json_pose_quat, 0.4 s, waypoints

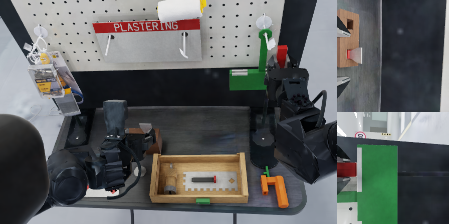R 622 -346 315, 97 -1 -23, 1 100 -1, 21. L 533 6 158, 81 -7 -57, -5 -100 6, 61. Camera 9 -202 883, 63 14 -76, 8 -99 -12
{"right": {"position": [0.622, -0.346, 0.315], "rotation": [0.621, -0.001, 0.784, -0.009], "gripper": 0.021}, "left": {"position": [0.533, 0.006, 0.158], "rotation": [0.037, 0.887, -0.009, 0.460], "gripper": 0.061}}

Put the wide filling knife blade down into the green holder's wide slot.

{"right": {"rotation": [0.625, 0.000, 0.780, -0.010], "gripper": 0.006}, "left": {"position": [0.535, 0.004, 0.154], "rotation": [0.011, 0.886, -0.017, 0.463], "gripper": 0.060}}
